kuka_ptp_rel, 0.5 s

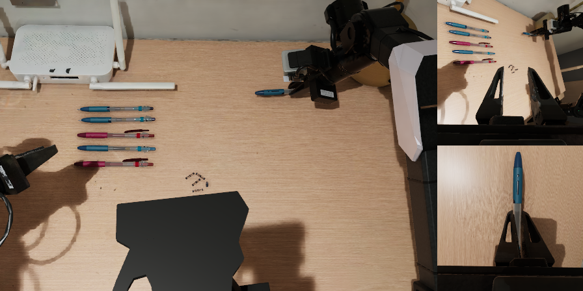R joints 3 143 -118 46 30 -84, 492 -226 32, 16 50 -85, 99 -5 16, 8. L joints -4 83 -28 -31 -36 -24, 317 195 214, 61 -67 -41, -30 -68 67, 30. Camera -11 7 851, 44 -8 -90, -13 -99 3

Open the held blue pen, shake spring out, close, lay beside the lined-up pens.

R: PTP_REL {A1 3.71, A2 -13.28, A3 26.47, A4 -22.22, A5 0.25, A6 0.17}
R: GRIP(0.0)
L: PTP_REL {A1 -11.69, A2 9.27, A3 -0.77, A4 -13.63, A5 7.07, A6 -5.02}
L: GRIP(30.1)
